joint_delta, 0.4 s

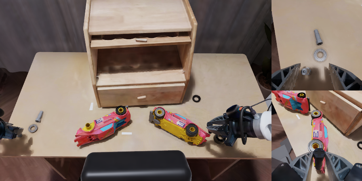R joints -10 18 -9 -121 51 17 42, 318 -280 182, 36 58 -73, 85 -53 -1, 20. L joints 36 7 -3 -96 -69 22 -22, 370 461 89, 48 -20 -85, -38 -93 0, 48. Camera -4 2 853, 58 -2 -81, -2 -100 1

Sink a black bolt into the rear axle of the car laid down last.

R492488486508490486490480 L510487499549503480481501
